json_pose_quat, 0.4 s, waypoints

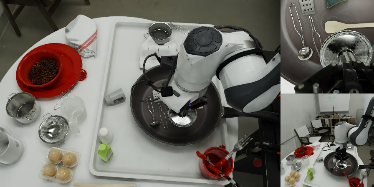R 460 1 96, -3 0 -100, -99 -13 3, 3. Camera 557 303 785, 6 -45 -89, -99 -13 -1
{"arm": {"position": [0.460, 0.001, 0.096], "rotation": [0.010, 0.751, -0.660, -0.014], "gripper": 0.003}}

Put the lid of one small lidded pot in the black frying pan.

{"arm": {"position": [0.463, 0.013, 0.057], "rotation": [0.000, 0.746, -0.666, 0.003], "gripper": 0.000}}
